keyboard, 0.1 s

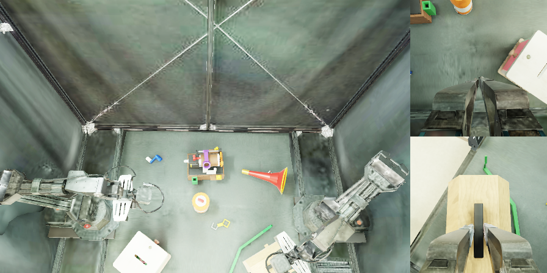R 253 1072 43, -43 87 -23, -48 0 88, 12. L -239 1008 234, 30 96 -1, -2 -1 -100, 0. Camera 1245, 1 89 45, 100 -1 0

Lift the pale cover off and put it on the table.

R> d4 f3 s4 q1 x12
